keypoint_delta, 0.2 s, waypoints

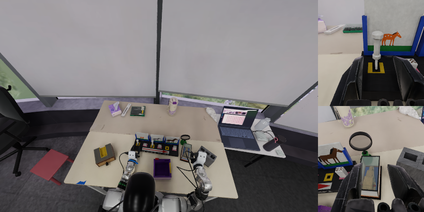R 266 828 336, 7 40 91, 98 15 -14, 33. L -148 952 434, 13 1 99, 99 -1 -13, 40. Camera 1019, 2 74 67, 100 -3 0

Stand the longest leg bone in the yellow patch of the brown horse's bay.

R518514491564489506567482476 L501498499503501499494501500
